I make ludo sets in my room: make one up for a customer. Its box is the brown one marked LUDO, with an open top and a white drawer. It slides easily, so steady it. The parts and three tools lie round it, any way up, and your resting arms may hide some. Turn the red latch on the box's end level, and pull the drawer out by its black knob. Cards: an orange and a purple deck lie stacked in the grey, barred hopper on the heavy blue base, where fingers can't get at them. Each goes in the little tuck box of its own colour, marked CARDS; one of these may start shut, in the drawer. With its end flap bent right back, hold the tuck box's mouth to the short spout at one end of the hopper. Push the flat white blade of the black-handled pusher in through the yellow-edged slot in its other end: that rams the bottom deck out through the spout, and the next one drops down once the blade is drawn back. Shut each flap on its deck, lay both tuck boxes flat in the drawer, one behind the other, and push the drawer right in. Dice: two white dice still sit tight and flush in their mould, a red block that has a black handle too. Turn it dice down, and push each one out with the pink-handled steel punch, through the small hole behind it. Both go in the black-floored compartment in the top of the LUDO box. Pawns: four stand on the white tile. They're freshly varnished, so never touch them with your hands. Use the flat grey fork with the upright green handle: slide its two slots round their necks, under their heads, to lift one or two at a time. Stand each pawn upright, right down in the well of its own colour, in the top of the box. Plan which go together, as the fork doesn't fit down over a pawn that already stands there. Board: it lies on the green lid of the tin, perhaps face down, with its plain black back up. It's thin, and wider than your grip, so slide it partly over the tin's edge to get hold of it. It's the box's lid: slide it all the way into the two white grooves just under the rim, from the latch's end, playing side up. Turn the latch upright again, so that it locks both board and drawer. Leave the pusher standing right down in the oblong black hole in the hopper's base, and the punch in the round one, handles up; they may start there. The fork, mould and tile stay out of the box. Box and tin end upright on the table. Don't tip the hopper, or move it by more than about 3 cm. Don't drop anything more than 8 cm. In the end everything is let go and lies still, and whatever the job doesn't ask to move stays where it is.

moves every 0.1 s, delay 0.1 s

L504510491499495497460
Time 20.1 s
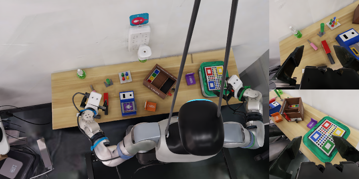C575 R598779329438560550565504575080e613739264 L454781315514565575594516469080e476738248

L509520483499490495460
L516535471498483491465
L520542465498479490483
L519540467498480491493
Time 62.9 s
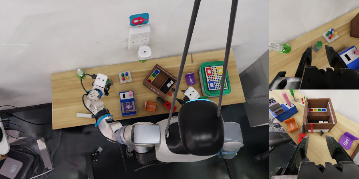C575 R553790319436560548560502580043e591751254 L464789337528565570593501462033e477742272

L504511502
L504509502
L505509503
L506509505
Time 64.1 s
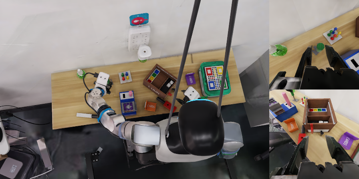C575 R553790319436560548560502580043e591751254 L465794340528566570593500463033e479741279

L502501500
hold
L501500500500500500467
L500500500500500500467
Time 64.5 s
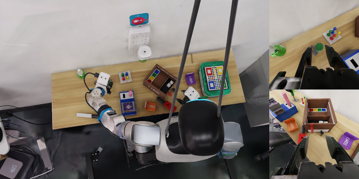C575 R553790319436560548560502580043e591751254 L466794340528566569593500462021e479741279

L500500500500500500480
L499501499499500500484
L500500499500500500484
L500501499499500500484
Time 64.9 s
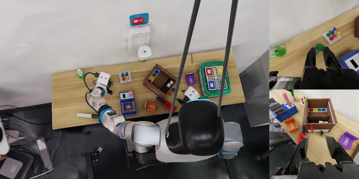C575 R553790319436560548560502580043e591751254 L466794340528566569593500462017e479741279

hold
hold
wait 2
L506486498500501500490
L512472497500503500490
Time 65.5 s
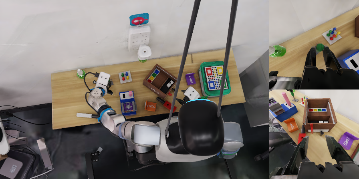C575 R553790319436560548560502580043e591751254 L466794339528567568592500462017e479742276

L534459495501508499490
L552450498502513498490
L558474495502514498490
L556498496501514498490
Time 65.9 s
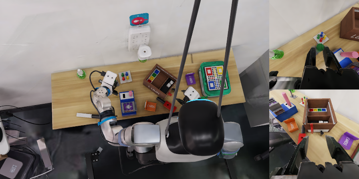C575 R553790319436560548560502580043e591751254 L480782336537568563587499451017e478744268

L534517502501509499490
L517522508501505500490
L505515509
L502507504
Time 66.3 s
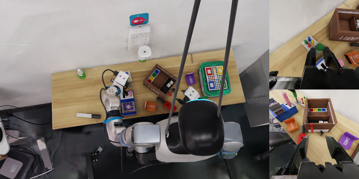C575 R553790319436560548560502580043e591751254 L489789337543568560583496444017e481746268

hold
L501497502
L501498502
L501498502
L500498502
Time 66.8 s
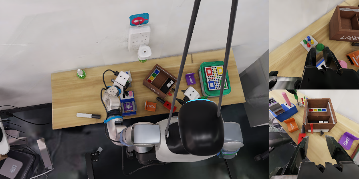C575 R553790319436560548560502580043e591751254 L489790337543568560583497444017e482746269

L499498501
L499499501
hold
hold
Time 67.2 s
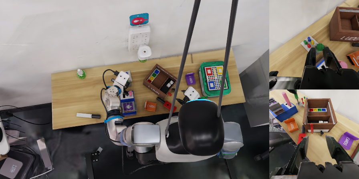C575 R553790319436560548560502580043e591751254 L489789337543567560583497444017e482746269

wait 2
L499500504
L498501508500499501490
L498502510
L498502509
L500502505
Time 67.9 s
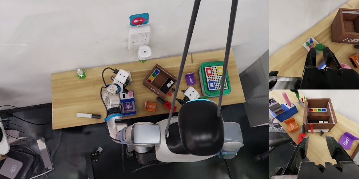C575 R553790319436560548560502580043e591751254 L488789340542567561584498445017e482746272

L500502504
L500501506
L500500505
L500501505
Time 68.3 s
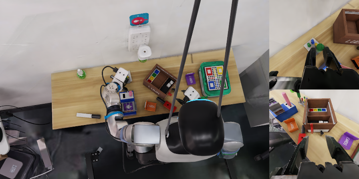C575 R553790319436560548560502580043e591751254 L488789342541567562584498445017e482745274

L500501506
L500500506
L501501502
L501500500
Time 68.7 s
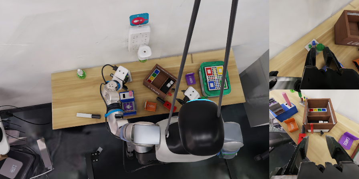C575 R553790319436560548560502580043e591751254 L488790344541567561584498445017e482745276

hold
hold
L501496501
L500492503
L500486503
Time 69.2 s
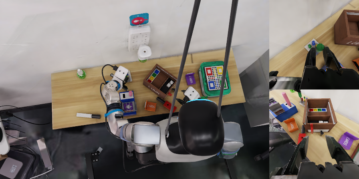C575 R553790319436560548560502580043e591751254 L488789344542567561583498445017e482745276

L499483502
L500478500
L501476496
L503476492
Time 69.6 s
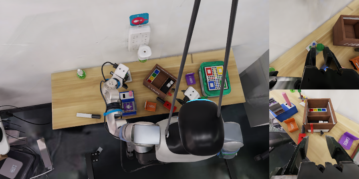C575 R553790319436560548560502580043e591751254 L488784344541568561583499444017e481744275

L505476488
L503483492
L501491497
L499496500
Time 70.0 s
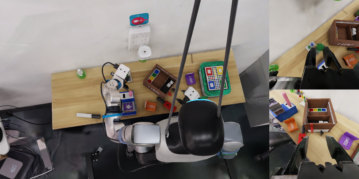C575 R553790319436560548560502580043e591751254 L489777341542568561583499444017e479744272

L498498500
L499498500
L498499500
hold
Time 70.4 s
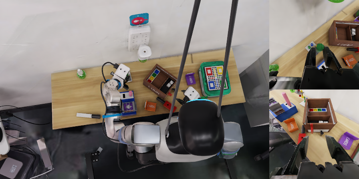C575 R553790319436560548560502580043e591751254 L489777341542568561583499444017e478743272

Le488490498
Le478480498
L504502498e473472499
L505502499e476469503
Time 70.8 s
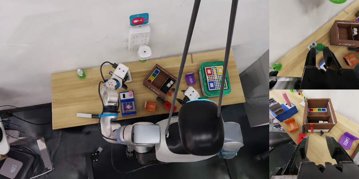C575 R553790319436560548560502580043e591751254 L488776341541568561583500444017e474739271

L503502498e479470505
L498501500
L494502499500497501490
L491501500500496502490
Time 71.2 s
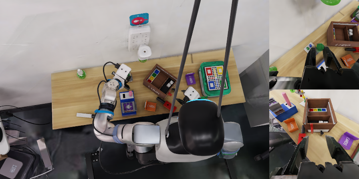C575 R553790319436560548560502580043e591751254 L491777341544567560582497443017e469733272

L491499501500497502490
L494500500
L497500501
L498499501
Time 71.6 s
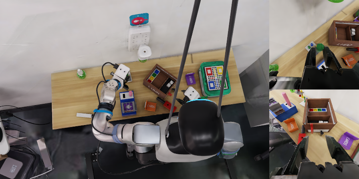C575 R553790319436560548560502580043e591751254 L489777341542567561583498445017e468731272

hold
hold
hold
hold
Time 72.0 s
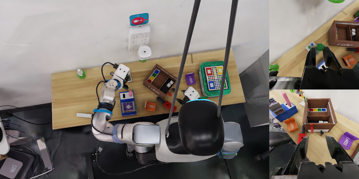C575 R553790319436560548560502580043e591751254 L489777341542567561583499445017e468731272

hold
L504486499500495500490
L509473499500490500490
L519469498500486499490
L526473498500484499490
L534485496499482499490
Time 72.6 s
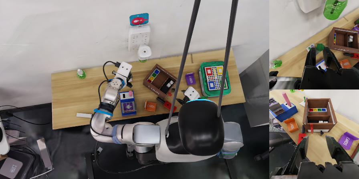C575 R553790319436560548560502580043e591751254 L492769342533567567590500456017e468730272

L538492495499481500490
L541498495498481500490
L539499495498481501490
L526501495498489501490
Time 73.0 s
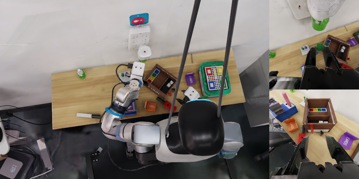C575 R553790319436560548560502580043e591751254 L506765341517567573598497480017e477740276

L526502494499490502490
L530501495499486503490
L531500496500491500490
L527501496500490501490
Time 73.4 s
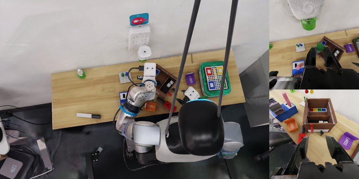C575 R553790319436560548560502580043e591751254 L518765340505568573600497497017e491748279

L524503496499489502490
L527502497500491500490
L514508499500495502490
L508514499501498502490
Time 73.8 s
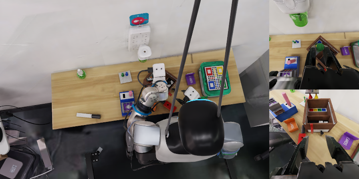C575 R553790319436560548560502580043e591751254 L523766339495569573600498509017e499750280

L509516499
L509514498e507504492
L507511499e507503493
L506509499
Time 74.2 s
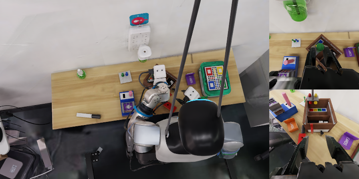C575 R553790319436560548560502580043e591751254 L524772339492568573599500511017e500751278

L504508499
L506508499
L507508498
L506506498
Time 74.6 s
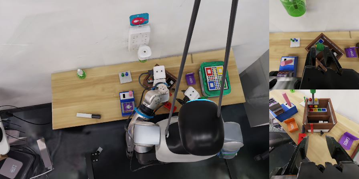C575 R553790319436560548560502580043e591751254 L524775340492568573599500511017e501752277

L506504497
L506501497
L507501497
L507500498
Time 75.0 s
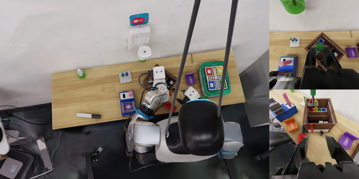C575 R553790319436560548560502580043e591751254 L524775340492568573599500511017e500752276

L507500498
L505500498
L504500498
L503499499
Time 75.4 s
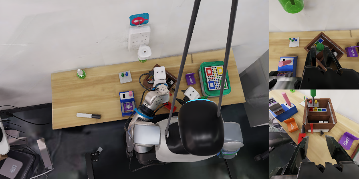C575 R553790319436560548560502580043e591751254 L524776339493568573599500510017e500752276

L502499500
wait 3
L496501502500499500490
L493503504
L491505505
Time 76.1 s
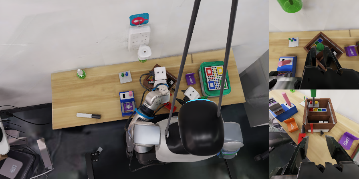C575 R553790319436560548560502580043e591751254 L525776339494568573600499509017e500752276

L489506506501498500490
L492507505
L494508503
L496510501
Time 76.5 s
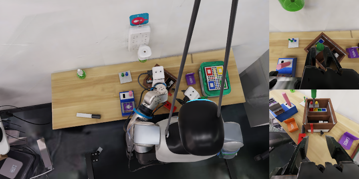C575 R553790319436560548560502580043e591751254 L523778341494567574599498510017e499752276

L497510500
L497508500
L497508500
L497509500
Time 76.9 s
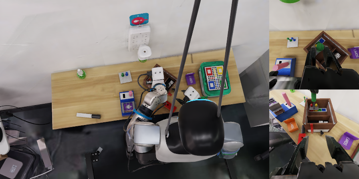C575 R553790319436560548560502580043e591751254 L523780341494567574599498510017e499752275

L497509500
L497506500
L497503500
L497502500
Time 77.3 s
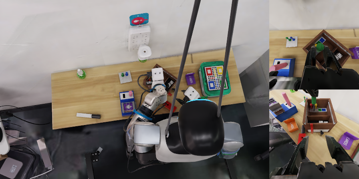C575 R553790319436560548560502580043e591751254 L523782341493567574599498510017e499752275

L497502500
L498501500
hold
hold
